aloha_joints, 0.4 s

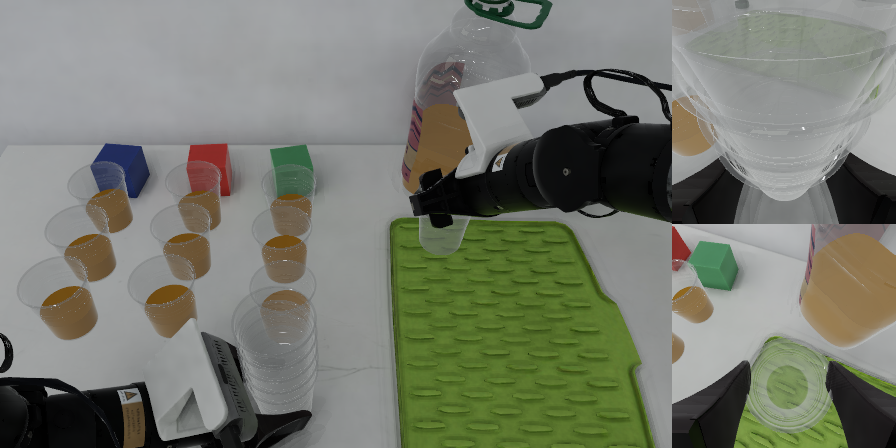R joints 22 110 -74 6 14 -7, 475 -102 105, 64 26 -72, 38 -92 0, 58. L joints -16 110 -25 53 -59 -12, 280 70 30, 40 -80 -44, -89 -45 0, 52. Camera 27 19 511, 70 0 -71, 0 -100 0
[-0.273, 1.927, -0.439, 0.928, -1.034, -0.201, 0.59, 0.385, 1.924, -1.296, 0.107, 0.245, -0.118, 0.65]

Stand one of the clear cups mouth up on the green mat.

[-0.273, 1.927, -0.439, 0.928, -1.034, -0.201, 0.56, 0.388, 1.926, -1.286, 0.071, 0.201, -0.120, 0.62]
